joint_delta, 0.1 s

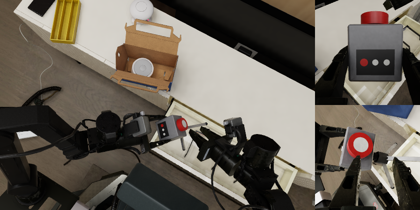R joints 35 92 -73 6 21 5, 369 -30 224, 26 81 -52, 59 -56 -58, 41. L joints -46 93 -26 -71 0 15, 333 46 207, 65 -71 -28, -71 -69 11, 64. Camera 277 43 869, 15 9 -98, 51 -86 0

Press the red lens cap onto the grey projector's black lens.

R475471578395526418499 L500500500500500500486
